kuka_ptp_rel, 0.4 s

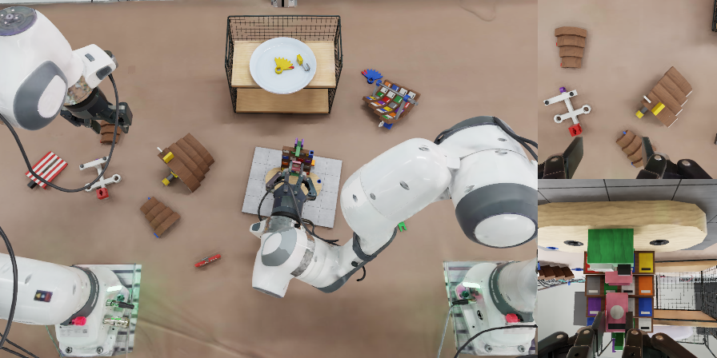R joints 50 45 36 -112 -95 80 -28, 318 -20 112, 95 -18 -26, 19 98 1, 23. L joints -11 -30 -5 -149 -4 119 -13, 359 414 279, 0 0 -100, 1 -100 0, 59. Camera -41 28 1065, 32 2 -95, -1 -100 -3

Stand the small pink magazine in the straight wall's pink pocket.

R: PTP_REL {A1 -0.16, A2 1.19, A3 -0.36, A4 1.18, A5 -0.25, A6 0.02, A7 0.46}
R: GRIP(0.0)
L: GRIP(58.6)
